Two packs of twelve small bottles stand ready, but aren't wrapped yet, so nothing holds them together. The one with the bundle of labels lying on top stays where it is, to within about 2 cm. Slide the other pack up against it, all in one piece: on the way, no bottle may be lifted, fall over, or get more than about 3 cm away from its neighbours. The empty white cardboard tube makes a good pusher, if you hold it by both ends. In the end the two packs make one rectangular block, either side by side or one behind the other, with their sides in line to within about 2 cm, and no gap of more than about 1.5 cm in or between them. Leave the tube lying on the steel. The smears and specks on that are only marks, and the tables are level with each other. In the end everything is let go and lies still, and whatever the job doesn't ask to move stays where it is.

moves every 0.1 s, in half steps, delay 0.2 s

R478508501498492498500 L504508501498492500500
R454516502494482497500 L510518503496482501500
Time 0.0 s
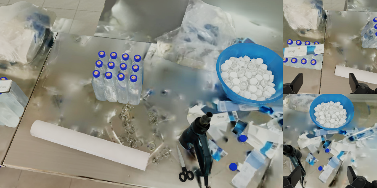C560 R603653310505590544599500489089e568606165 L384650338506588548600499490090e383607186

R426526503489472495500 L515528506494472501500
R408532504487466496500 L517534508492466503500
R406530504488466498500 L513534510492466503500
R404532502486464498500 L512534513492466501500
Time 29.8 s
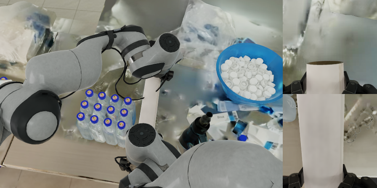C560 R500741300499600496599501485067e554587250 L514740402490596526597515483067e431639315

R470484468508510513490 L512500464503506506490
R472486467508510513490 L514500464502506504490
R474486469508510513490 L514500464504506503490
R476484473505508511490 L512500468504504503490
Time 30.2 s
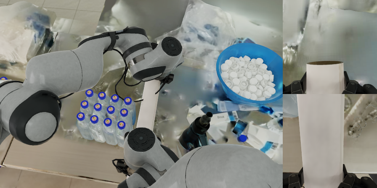C560 R497741298496600497598504482067e554587249 L514740400488596526596518481067e431637314

R483484476505508511490 L513500474
R487484479505506509490 L511498478
R490484481505506509490 L514498480
R490484481505506509490 L514498480
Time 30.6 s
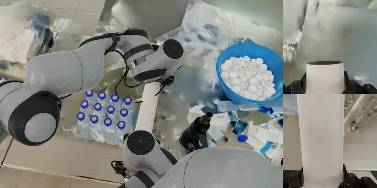C560 R495741297494600497598505481067e553587249 L514740398487595527596519479067e431636313

R492484483505504507490 L514498482
R496486486505504505490 L512496486
R497486492504502503490 L509496495
R496490499 L508498499501498494490
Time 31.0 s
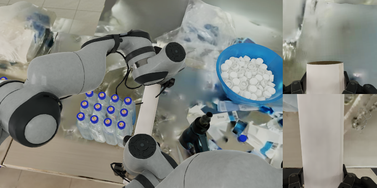C560 R494741295492600498597508479067e554586248 L514740396485595527595521478067e432635313

R494494501 L506502503499498494490
R492498503 L508504503499498494490
R492502503 L508504503499498494490
R494504501 L508504503
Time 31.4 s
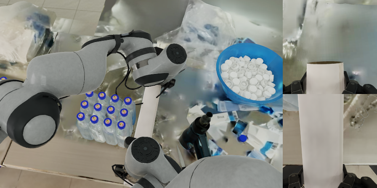C560 R494739294490600500597509479067e556585246 L514739396485595529595522478067e432634312

R494504501 L506502503
R494504501 L504502503
R496504501 L504500501
R496506499 L504500501
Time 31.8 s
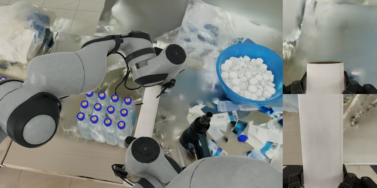C560 R494739294490600500597510478067e556585246 L515740396486595529595521478067e432634312

R496506499 L504500501
R496506499 L504500501
R496506499 L504500501
R498506498 L504502499
R498506498 L504502501
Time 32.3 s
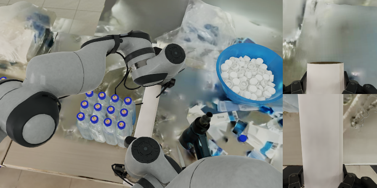C560 R494739295490599501597510478067e556585246 L515740396487595529596520479067e432634312

R498506498 L504502501
R498506500
R498504500
L504498501
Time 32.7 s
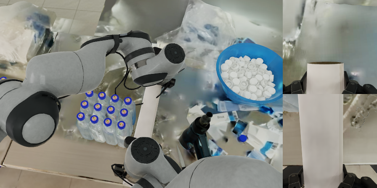C560 R494739294490599501597510478067e555585246 L515740396487595528596519479067e431634313

L504498501
L504496501
L504498501
L502498500
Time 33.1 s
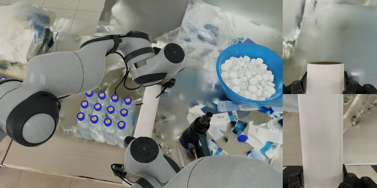C560 R493739295490600500597510477067e555585246 L515740396487595528596519479067e431634313

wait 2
R494498499 L494496501
R486496500 L486494502
R480496501 L480494505
R476496503 L474494505
R474496501 L470494504
R472496500 L468494502
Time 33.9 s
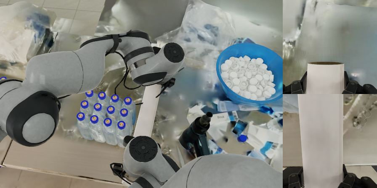C560 R493739295490600500597510477067e554586247 L514740396488595528596518480067e431634313

R471496498 L468494500
R471496496 L466494498
R471496496 L466492498
R467496498 L462490499
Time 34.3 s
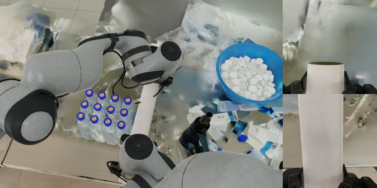C560 R490740296490600500597509477067e553586248 L512741398488595527596518480067e430634314

R462496499 L456490502
R456496502 L448490503
R448494503502494502490 L438492506
R442494505502494504490 L431492509501502506490
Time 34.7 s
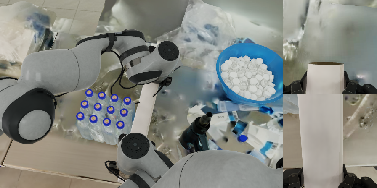C560 R489740296492600500597508476067e552587248 L512741398489596527596517480067e429633314

R437494508502494504490 L421492512501500506490
R433494509502494504490 L415492513501500508490
R429494511502492504490 L409492516501500508490
R425492512503492506490 L405490516501500508490
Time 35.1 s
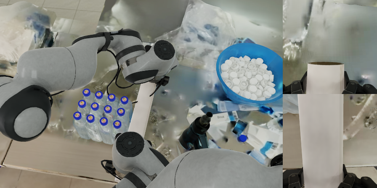C560 R486740297492600499597507476067e551588249 L509741398490596527597516480067e427631314

R423492512503490506490 L400490519501498508490
R423492514503490506490 L396490519503498508490
R423492514502490504490 L394490520503498508490
R423492514502490504490 L392490520503498508490
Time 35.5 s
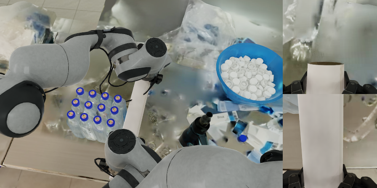C560 R481740299492600499597507478067e548589251 L502741400489596526597516482067e423628315

R423492512503490506490 L391490518503496508490
R423492512503488506490 L391490518501496508490
R423492510503490506490 L393490516501496508490
R423490510503490506490 L393490514501498508490
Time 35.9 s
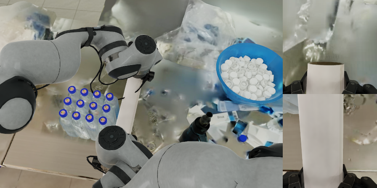C560 R475740301492600499598507481067e545592253 L493741403489596526597516484067e419625316

R420490508501490506490 L395490511501498508490
R418490506501492504490 L396490509501500508490
R416490505501492504490 L398490509501500508490
R414492503503494506490 L400490507501502508490
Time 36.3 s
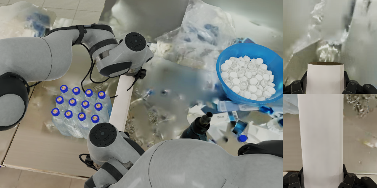C560 R469740303492600499598507483067e542594254 L485741406488596526598516487067e415623316

R412492503503494506490 L402490505503502508490
R409492502503496506490 L404490502503504508490
R407490500503498506490 L405490500501504508490
R405490500501498506490 L405490500501506508490
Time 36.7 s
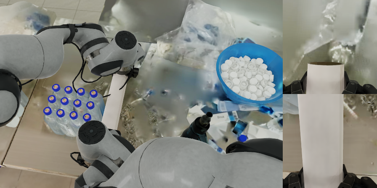C560 R462740304493600499598507484067e539596256 L477741407488596526598516488067e411620316

R405490500 L407490500501506508490
R405490500501498506490 L407490500501506508490
R405490502 L407490500503506508490
R404490502503500506490 L409488502503506508490
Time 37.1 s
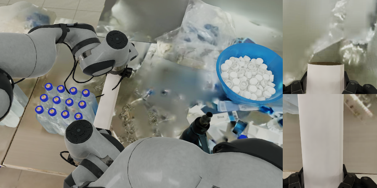C560 R454740305493600499598507483067e535599256 L470741407488596526598516486067e408617315

R404490502503500506490 L407488502503506508490
R404490502503498506490 L407488502503506508490
R406490504501498506490 L405490502501506510490
R406490504501498506490 L404490504501504510490
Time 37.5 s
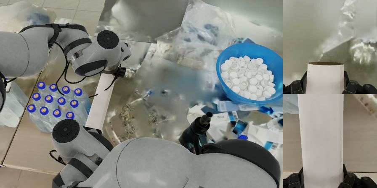C560 R446741306493600499598506481067e531603257 L464741408489596526598515485067e405615314

R408490506501496506490 L404490506501504510490
R410490505501496506490 L402488506503504510490
R410490503501496506490 L402488506503504510490
R410490503501496506490 L402488505503504510490
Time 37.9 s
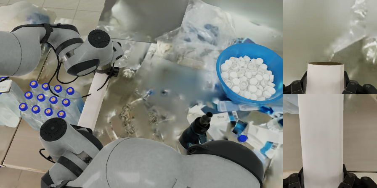C560 R439741307493600499598506480067e527607258 L457741409489596526598515484067e402614314

R412488503501496506490 L404486504501504510490
R412488503501496506490 L406486504501504510490
R418488502501496506490 L410486503501504508490
R422490502501496506490 L416486503501504508490
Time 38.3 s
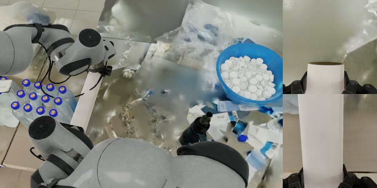C560 R431741308493600499598506480067e524611259 L450741410489596526598515484067e399612314

R428490501501496506490 L421486500501504508490
R433488498501496508490 L427488499501504510490
R439488498501496508490 L433488498501504510490
R443488497501496506490 L437486498501504508490
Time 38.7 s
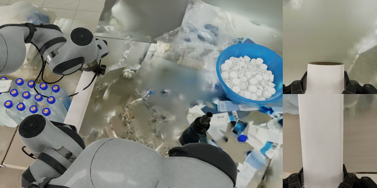C560 R425741310493600500598506481067e521615260 L443741412489596527598515484067e396611313

R445488497501496506490 L441486497501504508490
R447488497501496506490 L443486497501504508490
R469486492499496506490 L463486493501504508490
R485486490499496506490 L480486488501504508490
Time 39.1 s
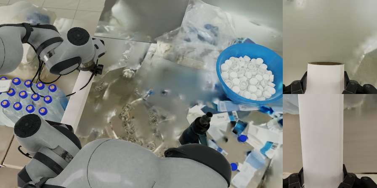C560 R423741310493600500598506481067e519618260 L441741412489596527598515484067e395611313

R496486486499496508490 L490486487501504508490
R504484485499496508490 L498486486501504508490
R506484485499496508490 L500486486501504508490
R512484484499496506490 L504486485501504508490
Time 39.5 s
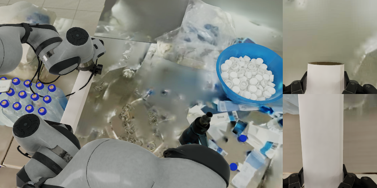C560 R422741310494600500598506481067e519618260 L441741412489596527598515484067e395611313

R516484484499496506490 L508486485501504508490
R520484483499496506490 L510488487501502508490
R524486485499494506490 L510488487501502508490
R526486485499494506490 L511490489501502508490
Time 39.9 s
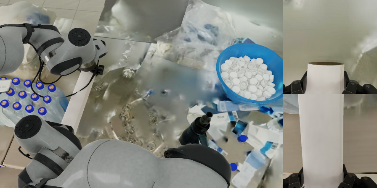C560 R423742310493600500598507480067e519617260 L442741412489596527597516483067e396611313

R523484487499494506490 L509490489501502508490
R519482490499494506490 L503488492501502508490
R513482492499494506490 L497488494501502508490
R509482493499494506490 L493488495501502508490
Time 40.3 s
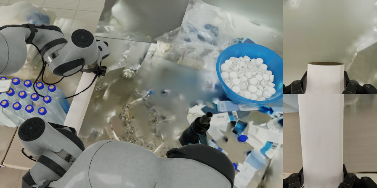C560 R425742309493600500598507480067e520616259 L445741410489596527597516483067e397611313

R507482493499494506490 L491488495501502508490
R507482493499494506490 L491490495501502508490
R507482493499494506490 L491490495501502508490
R507482493499494506490 L491490495501502508490
R507482493499494506490 L491490495501502508490
R507482493499494506490 L491490495501502508490
R507482493499494506490 L491490495501502508490
R507482493499494506490 L491490495501502508490
R507482493499494506490 L491490495501502508490
R507482493499494506490 L492490497501502508490
R511484505499494506490 L493494507501502508490
R512488517499494506490 L494498519501502508490
R512494517499494506490 L495504521501502508490
R512502513499494506490 L496512517499502508490
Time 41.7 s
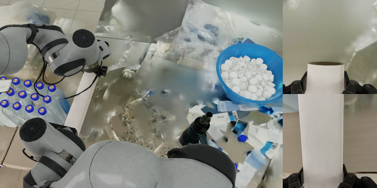C560 R426742309493600501598507480067e521615259 L445741411489596527597516483067e398611313

R509504507497494506490 L495516509499502508490
R504506501497494506490 L493518505499502508490
R502502500497494506523 L490514501499502508522
R502498498497494506522 L490508501499502508522
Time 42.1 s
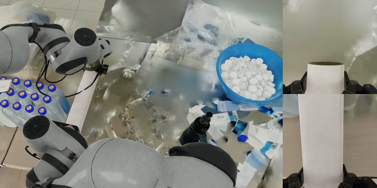C560 R427743311493600501598507480067e521615260 L446742413489595527597516484067e398613314

R502496498497494506522 L490504499499502508522
R502494502497496504517 L488504498499504508519
R512494519 L484514482497504508506
R518494530 L480522470495504509500
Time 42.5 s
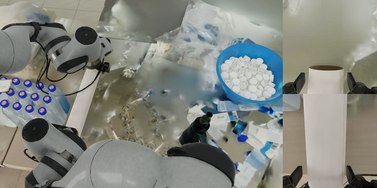C560 R425744308492600500598508482088e521616260 L447741416489595529598516485086e399614315

R518494530 L482522470493504509500
R515494522 L485514474495504507500
R507494509 L488504481497504506500
R501496496 L491496489
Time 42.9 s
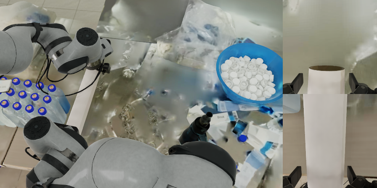C560 R427744310492600500598508482089e521616261 L446743415488595528597517484089e400615315

R501496490 L491492495
R501496490 L494490499
R501462492 L494454499
R501426496 L496420499
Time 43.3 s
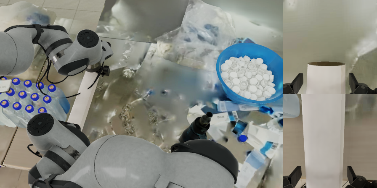C560 R427743311491600499598509482089e522615261 L445744413486595527597519483089e400614315

R513390492 L499384496
R528366486 L505362491
R567372471 L510370485
R599386457 L514390482495498495500
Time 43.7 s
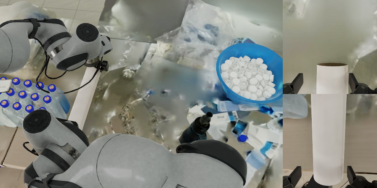C560 R426734311489599500598511483089e525610259 L445734415484594529596521482089e400610311

R607426456 L514432482495498495500
R598458461 L512466484495498493500
R577480470 L512492486495498493500
R552490481 L511502489493498493500
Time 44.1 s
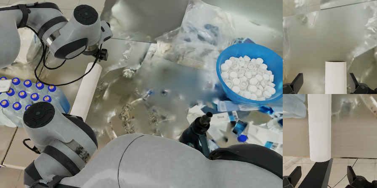C560 R437717306490599500598510482089e535598253 L446715414483594530596523482089e400602304

R535494489 L511502491493498493500
R524494495 L511500495495498493500
R518494498 L512496496495498493500
R514492498 L510496497495498493500
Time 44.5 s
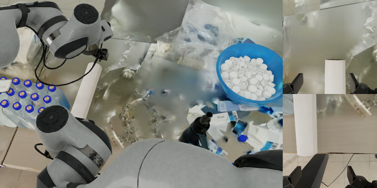C560 R446715302491600499598508482089e542592249 L447715413483594529596523482089e400601303

R514490498 L510494497495498493500
R514490498 L510492497495498493500
R510490501 L510494497495498493500
R504492503 L510496497495498493500
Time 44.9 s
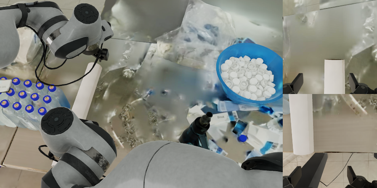C560 R449715301491600499598508482089e544591248 L447714413483594529596522482089e400601303

R501492504 L510498499495498493500
R497494506 L508498499495498493500
R495496507 L506498501497498494500
R495496507 L504498503
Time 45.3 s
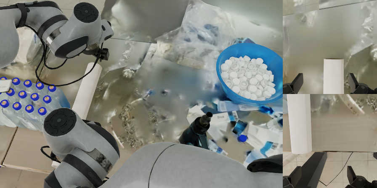C560 R450714300491600499598508482089e545590247 L448714412484595528596521482089e400600303

R495496507 L504500503
R497496504 L504500503
R497496504 L504502503
R496498502 L502502504
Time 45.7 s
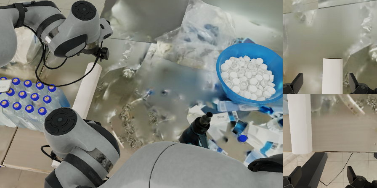C560 R450714301491600499598509482089e545590247 L448713412486595527597519483089e399600303

R496498502
R496500501
R496500501 L500504502
R496500502 L500504502
L502504502
L502504502
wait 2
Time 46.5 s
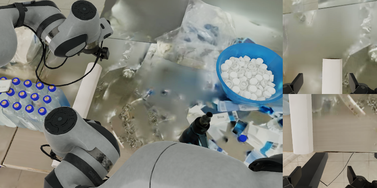C560 R450713301490600500598509482089e546589247 L448713412486595527597519483089e399600303

hold
hold
hold
hold
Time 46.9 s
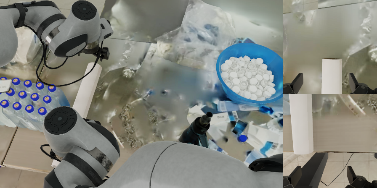C560 R450713301490600499598509482089e545590247 L449714412486595527597519483089e399601303

hold
hold
hold
hold
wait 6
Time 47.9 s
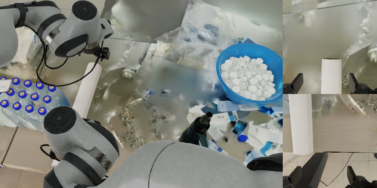C560 R449714301491600499598509482089e545590248 L449714412486595527597519483089e399601303

done
